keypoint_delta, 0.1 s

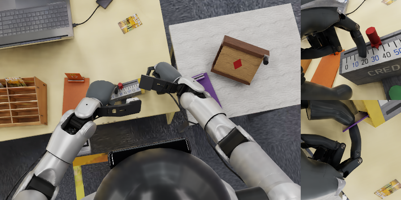R -12 1207 271, -67 72 -17, -25 -1 97, 0, tips 49 122 88, 41 127 115, 16 103 60, 2 115 66, -20 114 63. L -130 1172 195, 6 99 -14, -18 -12 -98, 46, tips 57 -102 112, 46 -161 112, 21 -111 51, 1 -118 56, -19 -119 55. Camera 1260, 0 99 16, 100 0 0

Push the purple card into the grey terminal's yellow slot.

R500500500t500500500i500500500r500500500 L499505499496497492498500501t500500500i500500500
